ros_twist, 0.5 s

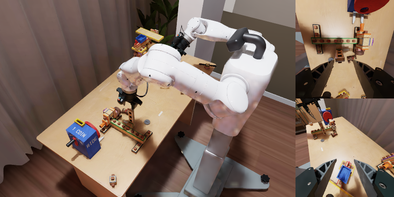R 460 -221 217, 36 61 -70, 86 -50 0, 49. L 448 213 175, 15 -6 -99, 99 0 15, 50. Camera -79 816 1036, 39 -58 -71, -83 -56 0

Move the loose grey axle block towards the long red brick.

right_twist: {linear: {x: 0.000, y: 0.000, z: 0.000}, angular: {x: 0.00, y: 0.00, z: 0.00}}
right_gripper: {position: 0.050}
left_twist: {linear: {x: -0.092, y: 0.237, z: -0.093}, angular: {x: 0.41, y: 0.27, z: 0.59}}
left_gripper: {position: 0.050}
